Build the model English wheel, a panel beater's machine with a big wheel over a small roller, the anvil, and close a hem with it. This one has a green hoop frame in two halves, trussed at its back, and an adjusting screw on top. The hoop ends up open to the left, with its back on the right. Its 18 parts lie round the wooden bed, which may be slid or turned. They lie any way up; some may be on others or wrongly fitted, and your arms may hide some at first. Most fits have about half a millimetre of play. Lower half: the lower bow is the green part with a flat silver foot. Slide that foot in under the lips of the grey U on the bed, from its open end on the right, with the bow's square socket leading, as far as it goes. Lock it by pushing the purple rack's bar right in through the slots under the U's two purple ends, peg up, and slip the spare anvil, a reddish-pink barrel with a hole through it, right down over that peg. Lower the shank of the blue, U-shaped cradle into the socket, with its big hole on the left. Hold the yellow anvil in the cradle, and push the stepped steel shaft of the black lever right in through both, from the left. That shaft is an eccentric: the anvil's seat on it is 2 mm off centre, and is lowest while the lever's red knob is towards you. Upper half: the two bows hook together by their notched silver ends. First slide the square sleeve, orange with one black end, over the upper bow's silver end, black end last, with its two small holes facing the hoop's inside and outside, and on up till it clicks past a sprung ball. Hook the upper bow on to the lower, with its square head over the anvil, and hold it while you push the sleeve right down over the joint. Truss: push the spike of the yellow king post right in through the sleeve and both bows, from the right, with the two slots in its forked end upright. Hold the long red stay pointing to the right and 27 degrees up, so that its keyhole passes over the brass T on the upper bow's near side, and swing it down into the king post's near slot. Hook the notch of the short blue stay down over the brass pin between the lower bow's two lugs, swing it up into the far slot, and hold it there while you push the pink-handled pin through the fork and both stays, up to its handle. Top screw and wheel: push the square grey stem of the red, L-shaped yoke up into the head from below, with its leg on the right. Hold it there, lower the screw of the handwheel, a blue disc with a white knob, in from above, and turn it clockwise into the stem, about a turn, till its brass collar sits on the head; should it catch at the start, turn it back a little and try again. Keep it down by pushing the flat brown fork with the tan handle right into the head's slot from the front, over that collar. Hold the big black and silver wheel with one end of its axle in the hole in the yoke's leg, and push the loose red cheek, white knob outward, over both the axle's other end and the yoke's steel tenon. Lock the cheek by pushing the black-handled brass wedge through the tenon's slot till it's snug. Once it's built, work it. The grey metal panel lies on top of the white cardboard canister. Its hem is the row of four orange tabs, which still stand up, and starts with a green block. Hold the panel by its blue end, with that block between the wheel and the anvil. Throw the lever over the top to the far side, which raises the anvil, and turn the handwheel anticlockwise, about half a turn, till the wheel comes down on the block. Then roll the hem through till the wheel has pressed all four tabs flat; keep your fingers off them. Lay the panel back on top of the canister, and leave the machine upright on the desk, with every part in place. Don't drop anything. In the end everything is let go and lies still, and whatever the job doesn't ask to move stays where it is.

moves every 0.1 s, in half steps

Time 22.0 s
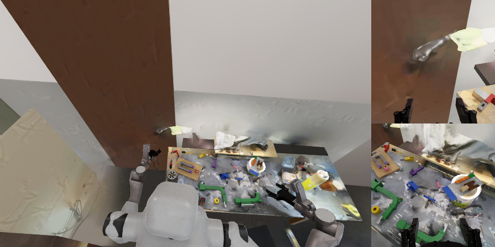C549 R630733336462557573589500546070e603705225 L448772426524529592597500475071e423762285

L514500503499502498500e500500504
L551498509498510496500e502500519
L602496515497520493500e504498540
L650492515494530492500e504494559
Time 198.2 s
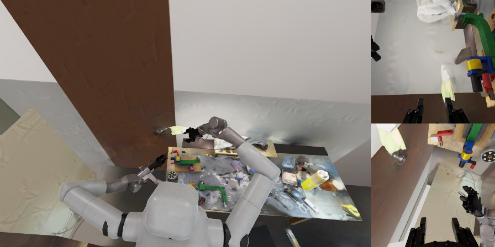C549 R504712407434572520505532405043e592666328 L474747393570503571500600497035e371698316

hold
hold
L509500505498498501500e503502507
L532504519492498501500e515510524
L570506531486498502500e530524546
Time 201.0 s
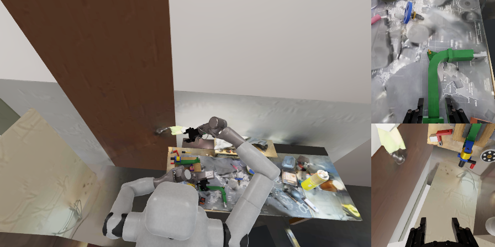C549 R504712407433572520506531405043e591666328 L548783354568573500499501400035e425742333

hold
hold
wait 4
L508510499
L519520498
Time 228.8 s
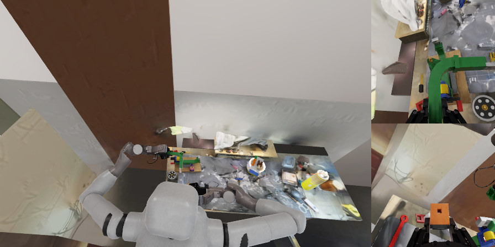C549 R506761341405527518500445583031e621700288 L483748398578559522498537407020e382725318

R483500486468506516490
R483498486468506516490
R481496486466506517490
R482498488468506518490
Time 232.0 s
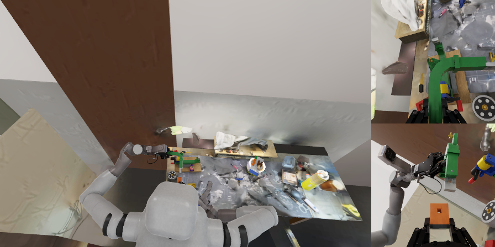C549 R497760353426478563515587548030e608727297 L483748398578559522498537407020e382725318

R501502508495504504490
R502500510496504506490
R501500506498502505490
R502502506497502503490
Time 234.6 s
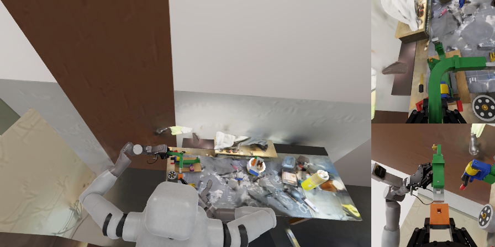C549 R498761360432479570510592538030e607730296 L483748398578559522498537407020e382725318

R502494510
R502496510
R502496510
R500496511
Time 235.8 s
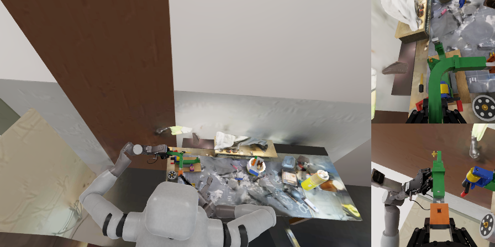C549 R498759365432479570510592538030e607729298 L483748398578559522498538407020e382725318

R501494513
R503494512
R503494512
R501496508
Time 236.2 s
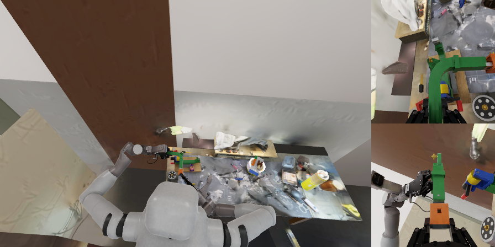C549 R498758366432479570510592537030e607729298 L483748398578559522498538407020e382725318

R502498504
hold
hold
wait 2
R502498504499502498508
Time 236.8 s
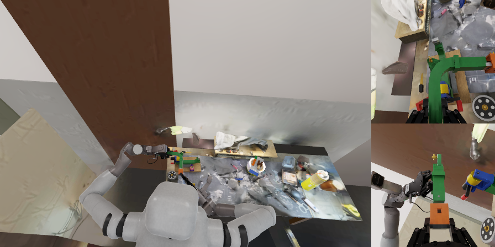C549 R499758367432479570511592537031e607729298 L483748398578559522498538407020e382725318

R502498504
R500496504
R501496506
R501496506
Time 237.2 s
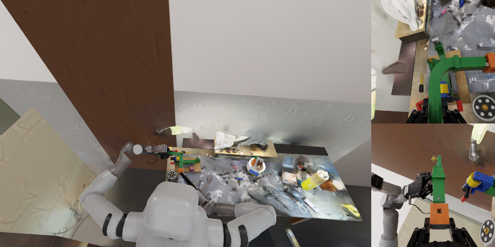C549 R499758368432480571511592537031e607728298 L483748398578559522498538407020e382725318

R501496508
R500496511
R500496511
R500496511
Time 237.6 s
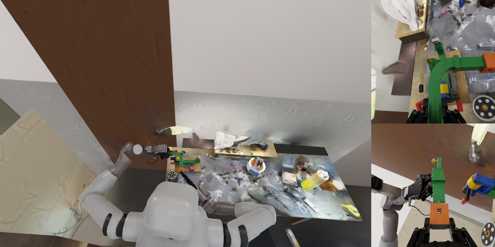C549 R499757369432480571511592537031e607728299 L483748398578559522498537407020e382725318

R500496511
R500496511
R501494513
R501492513
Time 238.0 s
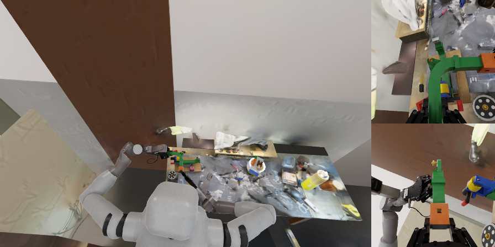C549 R499757371432480571511592537031e607728300 L483748398578559522498538407020e382725318

R503494512
R502494514
R502492514
R502492514
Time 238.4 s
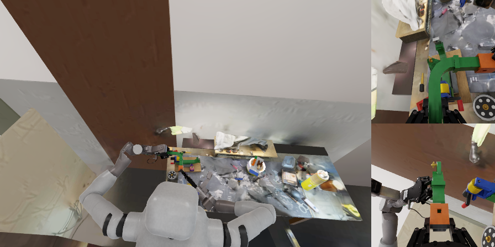C549 R499756372432480570511592537031e607727300 L483748398578559522498538407020e382725318

R503492516
R503492516
R502492514
R503494512
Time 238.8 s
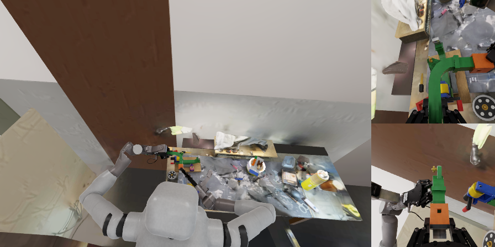C549 R499755374432480571511592537031e607727301 L483748398578559522498537407020e382725318

R501494513
R501494513
R501494513
R503494512
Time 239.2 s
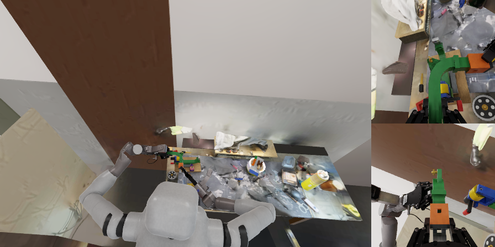C549 R499754376432480571511592537031e607727301 L483748398578559522498537407020e382725318

R503494512
R501494513
R501494513
R501494513
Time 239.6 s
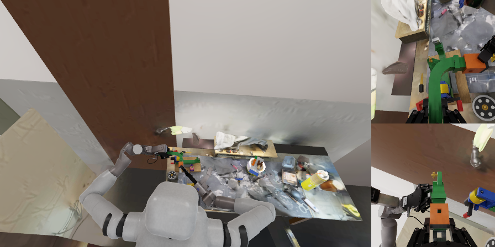C549 R499754378432480571511592537031e607727302 L483748398578559522498538407020e382725318

R501494513
R502494514
R503494512
R503494512
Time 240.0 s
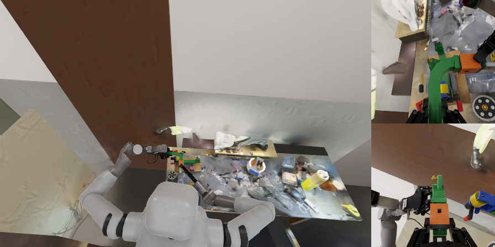C549 R499753380432480570511592537031e606726302 L483748398578559522498538407020e382725318

R501496508
R502498506
R502498506
R502498506
R502498504
R502498504
R502498504
R502498504
R502498504
R502498504
R502498504
R502498504
R503498503
R501498502500502500514
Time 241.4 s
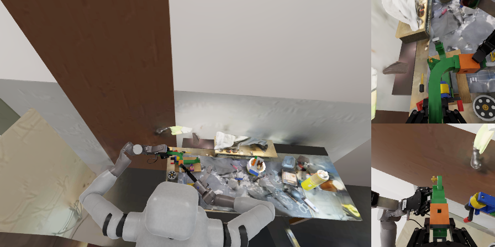C549 R499752381432480571512592537033e606726303 L483748398578559522498538407020e382725318

R500500500
R495504493498498501508
R493504490
R495504489
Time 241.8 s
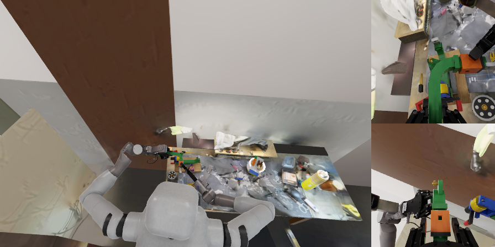C549 R500752381433480572512592537043e606726303 L483748398578559522498537407020e382725318

R496504491
R501508487
R506508482
R507510480
R501510482
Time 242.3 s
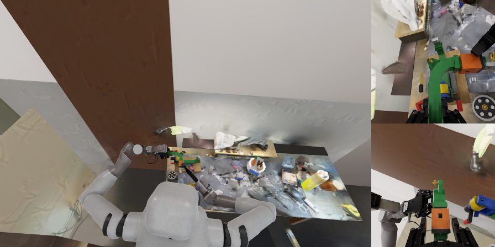C549 R501752380433479572512592537043e607726302 L483748398578559522498537407020e382725318

R499510483
R501508482
R503508481
R501508482
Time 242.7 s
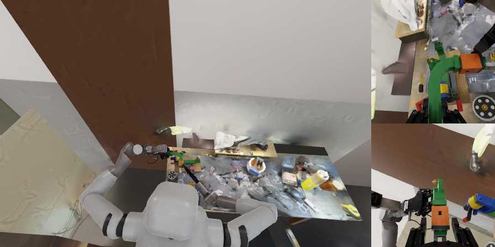C549 R502752379433479572512592537043e608725300 L483748398578559522498537407020e382725318

R501510482
R501510482
R501510482
R501508482
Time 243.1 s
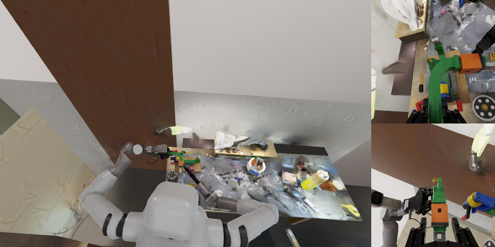C549 R504753377433479572512592537043e609725299 L483748398578559522498537407020e382725318

R501508482
R501508482
R501508482
R502508484
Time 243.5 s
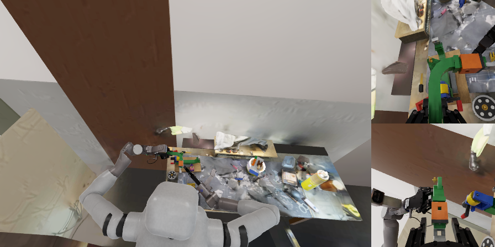C549 R505753376433479572512592537043e610724298 L483748398578559522498537407020e382725318

R500508485
R496508486
R495506487
R495506489
R495506489
R495506489
R496508491
R493508490
R493508490
R495506489
R496508491
R496508491
R496508491
R495506489
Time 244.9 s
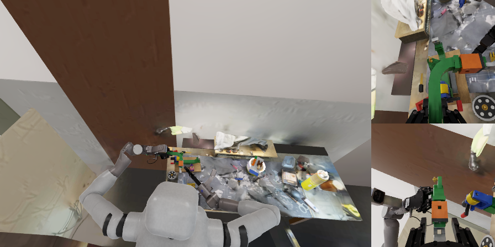C549 R505753375433479571512592537043e610724298 L483748398578559522498537407020e382725318

R493506490
R495504493
R497504493
R497504493
R495504493
R495504493
R497504493
R498504494
R498504494
R498504494
R498504494
R498504494
R498504494
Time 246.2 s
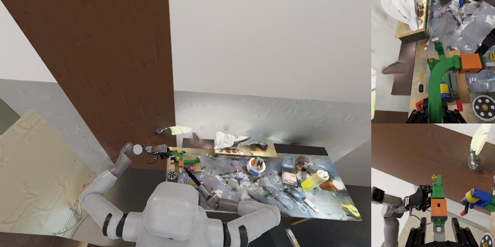C549 R505754375433480571511592537043e610724298 L483748398578559522498537407020e382725318

R498502496
hold
hold
L500494500510504502490
L502488499519508505490
